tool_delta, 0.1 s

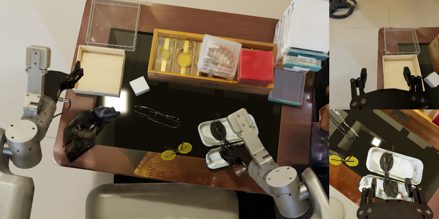R 172 1060 126, -24 85 47, 88 -2 48, 54. L -242 984 301, 10 58 81, 99 0 -13, 69. Camera 1157, 0 98 19, 100 0 0

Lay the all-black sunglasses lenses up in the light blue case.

R505500528507489489498
